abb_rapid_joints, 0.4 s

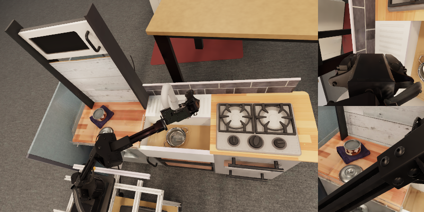R joints -54 49 -44 39 64 22, 391 -367 243, 69 5 -73, -73 -4 -69, 50. Camera 35 -498 875, 43 35 -84, 21 -94 -28
MoveAbsJ [-53.9,48.5,-43.6,39.1,63.9,22.2], vmax, fine, tool0;
g_MoveTo 49.6;

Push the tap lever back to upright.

MoveAbsJ [-57.8,54.9,-60.7,38.3,75.3,26.7], vmax, fine, tool0;
